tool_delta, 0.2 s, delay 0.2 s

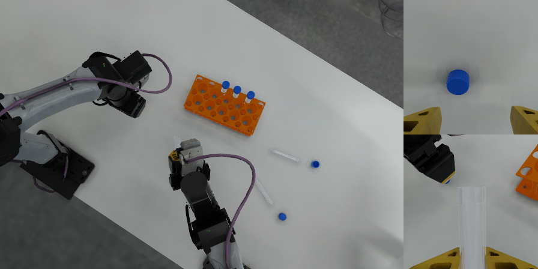R -59 833 26, -40 57 72, 92 28 28, 13. L -215 924 172, -1 100 -8, 88 -4 -48, 52. Camera 971, 0 100 9, 100 0 0

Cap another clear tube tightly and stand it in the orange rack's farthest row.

R502499482520496461487 L509492494504507496501
